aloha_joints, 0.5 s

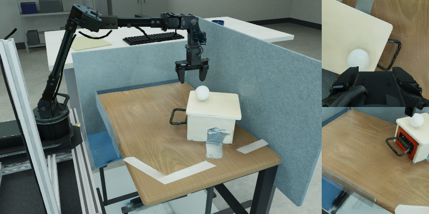R joints -9 26 -24 -1 84 89, 404 -69 174, 3 -1 -100, -99 15 -3, 55. Camera 73 -727 471, 30 83 -47, 94 -34 0
[-0.163, 0.459, -0.426, -0.021, 1.464, 1.545, 0.98]

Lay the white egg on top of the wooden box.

[-0.161, 0.429, -0.397, -0.025, 1.433, 1.546, 1.00]
